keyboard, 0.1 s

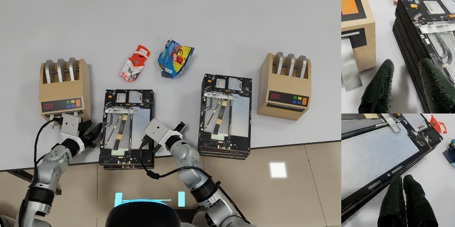R -37 871 340, -49 52 70, 62 -36 70, 0. L -229 877 342, 35 51 78, 94 -18 -30, 28. Camera 944, 1 92 40, 100 -1 0

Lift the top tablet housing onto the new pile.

R> d7 r14 w1 L> d7 r14
